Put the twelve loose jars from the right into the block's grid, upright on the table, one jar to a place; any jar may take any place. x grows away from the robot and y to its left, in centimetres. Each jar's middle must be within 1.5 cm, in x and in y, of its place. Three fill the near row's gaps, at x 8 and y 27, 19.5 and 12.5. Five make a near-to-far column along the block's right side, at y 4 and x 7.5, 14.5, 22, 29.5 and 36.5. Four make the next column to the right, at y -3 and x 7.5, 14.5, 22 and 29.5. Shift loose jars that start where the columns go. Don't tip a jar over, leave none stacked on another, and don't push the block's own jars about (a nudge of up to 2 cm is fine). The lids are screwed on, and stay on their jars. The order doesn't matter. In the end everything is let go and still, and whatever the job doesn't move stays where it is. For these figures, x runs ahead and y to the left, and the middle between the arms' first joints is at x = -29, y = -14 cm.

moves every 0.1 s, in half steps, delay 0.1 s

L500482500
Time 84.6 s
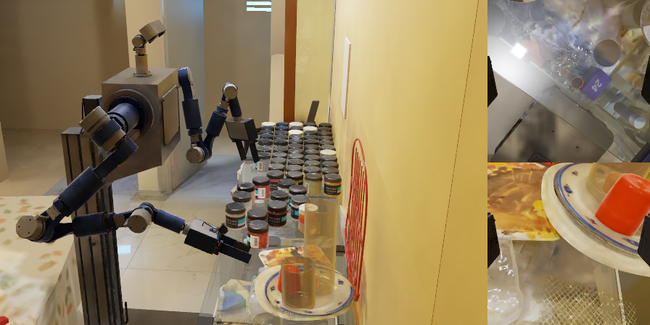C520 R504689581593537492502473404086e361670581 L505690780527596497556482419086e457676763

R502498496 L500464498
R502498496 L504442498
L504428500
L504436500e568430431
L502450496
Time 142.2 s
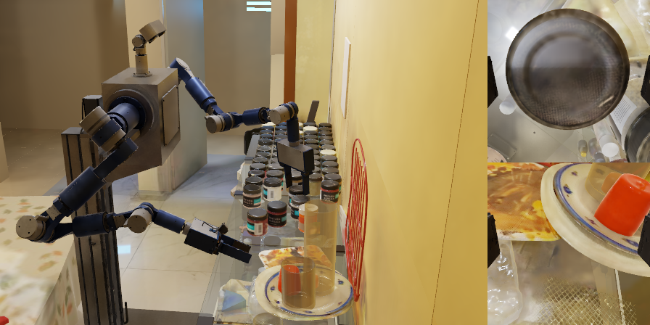C520 R504689581593537492502473404086e361670581 L549691702511599507559500419085e484635736

L500516500500500502464
L500506500500500502464
L502500500500500500483
L500500500500500498483
L500500500500500500483
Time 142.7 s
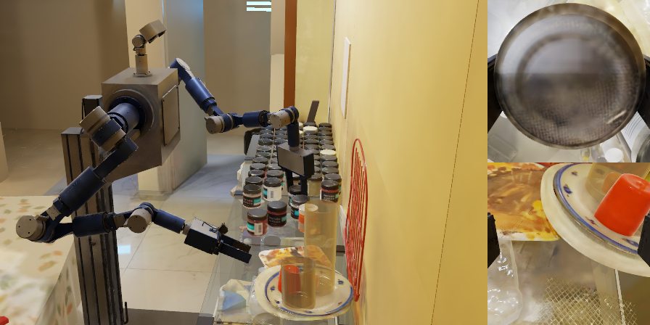C520 R504689581593537492502473404086e361670581 L549695702510599508559500419067e484636736

hold
hold
hold
hold
L500484500
L500470500
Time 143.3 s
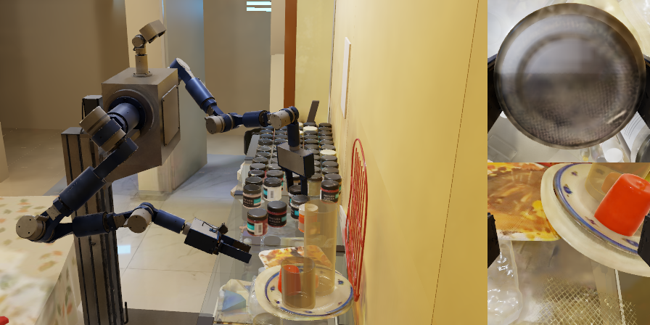C520 R504689581593537492502473404086e361670581 L548694703509599508559501419067e485634736

L500444498
L502426500
L513422511
L524424522
L540444538500504498490
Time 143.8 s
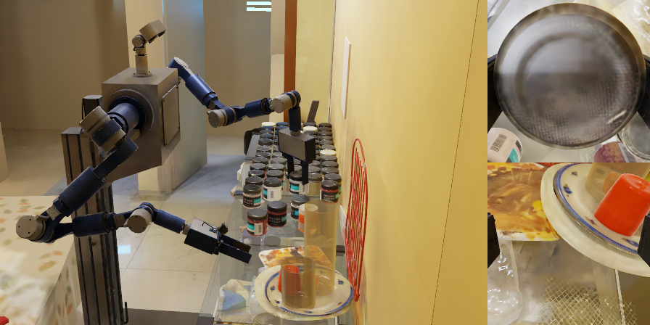C520 R504689581593537492502473404086e361670581 L550677705509599508559501419067e488627737

L553464553
L551484553
L547492548500502498490
L529498529
L516498515
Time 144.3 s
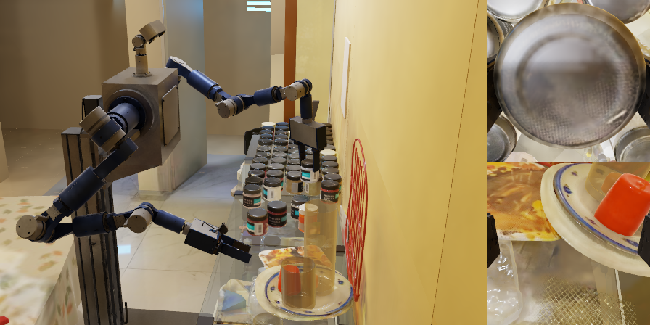C520 R504689581593537492502473404086e361670581 L561673716510599508557501418067e493619742

L507498507
hold
hold
hold
L500510500
L500520502
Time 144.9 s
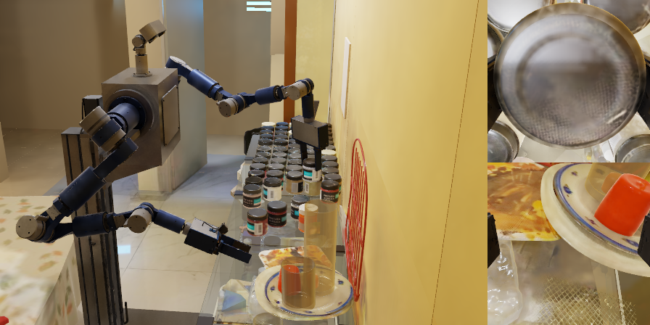C520 R504689581593537492502473404086e361670581 L562673717511599508557500418067e494619743

L500544502
L500562500
L498572500
L500572500
L500556500
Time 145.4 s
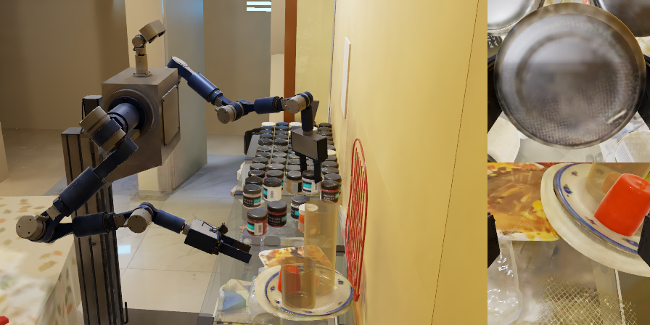C520 R504689581593537492502473404086e361670581 L562689717511599507556500417067e493626744

L498540500
L500524500
L500512500
L500506500500502500514
L500502500500502500512
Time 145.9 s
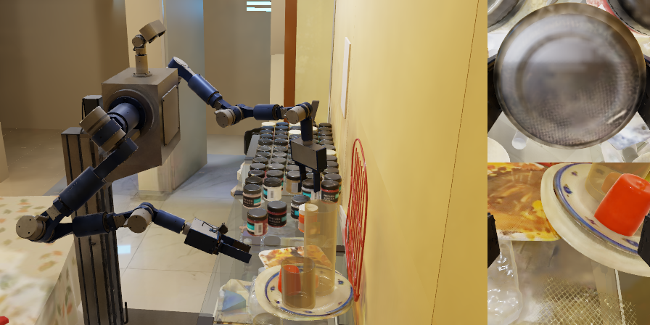C520 R504689581593537492502473404086e361670581 L562695717511599507556500417074e492630744

hold
hold
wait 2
L500486500
L500472500
L495452494500502500507
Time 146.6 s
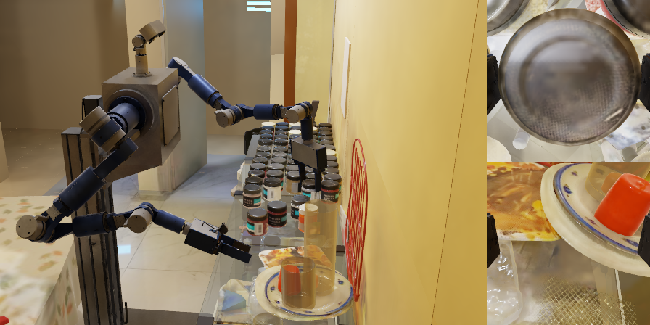C520 R504689581593537492502473404086e361670581 L563693717511599508556500417079e492629744

L491440489500506500507
L476446462500518500500
L460456438500530500500
L443478413500542500500
L432496398500548502500
